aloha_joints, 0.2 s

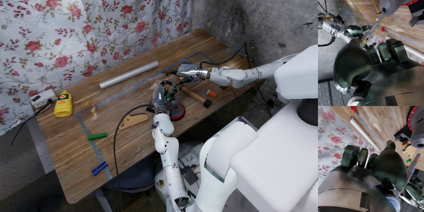R joints -30 -67 -64 -131 -44 -31 -2, 528 -50 179, 41 47 -78, -74 -33 -58, 68, tips 35 -119 246, 38 -202 247, 37 -138 147, 59 -137 142, 72 -143 123. L joints 78 32 11 -130 5 9 -8, 447 14 243, 11 -94 -31, 99 13 -5, 13, tips -29 159 228, -29 184 227, -9 153 138, 12 156 132, 27 165 118. Camera -57 482 1002, 47 -35 -81, -59 -80 0
[1.362, 0.555, 0.190, -2.276, 0.095, 0.161, -0.146, 0.14, -0.029, 0.159, 0.228, -0.029, 0.184, 0.227, -0.009, 0.153, 0.138, 0.012, 0.156, 0.132, 0.027, 0.165, 0.118, -0.532, -1.161, -1.116, -2.282, -0.766, -0.549, -0.038, 0.72, 0.035, -0.119, 0.246, 0.038, -0.202, 0.247, 0.037, -0.138, 0.147, 0.059, -0.137, 0.142, 0.072, -0.143, 0.123]

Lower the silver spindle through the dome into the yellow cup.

[1.351, 0.536, 0.224, -2.246, 0.111, 0.136, -0.123, 0.00, -0.029, 0.159, 0.228, -0.029, 0.184, 0.227, -0.009, 0.153, 0.138, 0.012, 0.156, 0.132, 0.027, 0.165, 0.118, -0.552, -1.126, -1.140, -2.269, -0.845, -0.610, -0.054, 0.74, 0.035, -0.119, 0.246, 0.038, -0.202, 0.247, 0.037, -0.138, 0.147, 0.059, -0.137, 0.142, 0.072, -0.143, 0.123]
